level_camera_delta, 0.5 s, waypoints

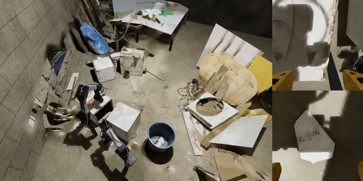R -327 1711 640, 1 100 0, 36 0 93, 92. L -454 1365 1002, -1 100 -10, 83 -4 -56, 57. Camera 1770, 0 76 65, 100 0 0

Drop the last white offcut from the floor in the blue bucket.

R501501500500500500501 L502475517510499498501
